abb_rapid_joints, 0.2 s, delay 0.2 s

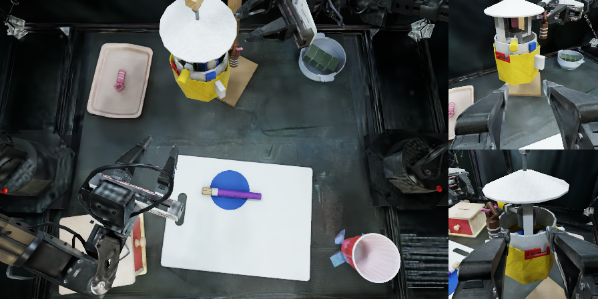R joints -56 13 20 -82 -78 57, 232 -46 276, -35 94 -1, 94 35 0, 41. L joints -34 8 24 -103 -99 55, 4 105 257, 93 -35 -12, -36 -93 1, 40. Camera -117 2 721, 24 -2 -97, -1 -100 1
T_ROB_R: MoveAbsJ [-56.0,12.8,19.5,-81.9,-77.8,56.5], vmax, fine, tool0;
T_ROB_R: g_MoveTo 40.7;
T_ROB_L: MoveAbsJ [-34.5,7.9,24.0,-103.4,-98.9,55.1], vmax, fine, tool0;
T_ROB_L: g_MoveTo 40.5;

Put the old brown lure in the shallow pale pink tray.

T_ROB_R: MoveAbsJ [-51.9,14.9,17.5,-79.4,-74.6,56.0], vmax, fine, tool0;
T_ROB_R: g_MoveTo 39.8;
T_ROB_L: g_MoveTo 39.6;
